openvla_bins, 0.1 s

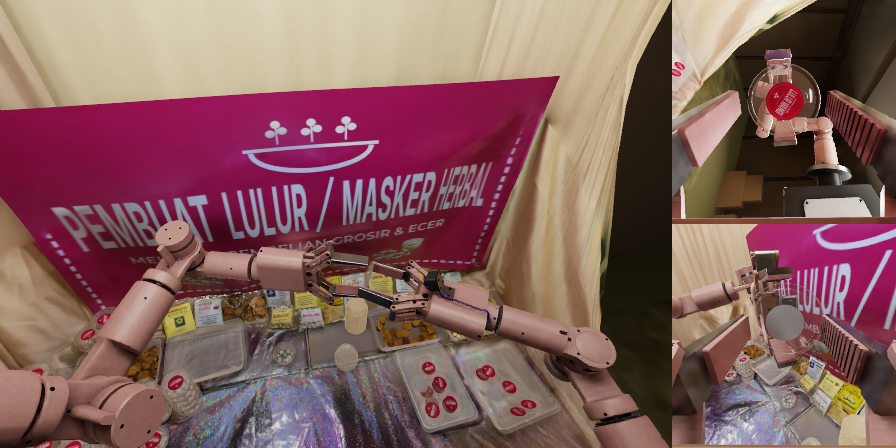R 60 97 563, -91 -24 34, 41 -51 75, 61. L 52 95 565, 99 7 -14, -3 -79 -62, 72. Base. Camera 833, 0 -77 -63

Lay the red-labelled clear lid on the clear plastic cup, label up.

128 128 128 128 128 128 180 129 128 127 128 128 128 231 128 128 128
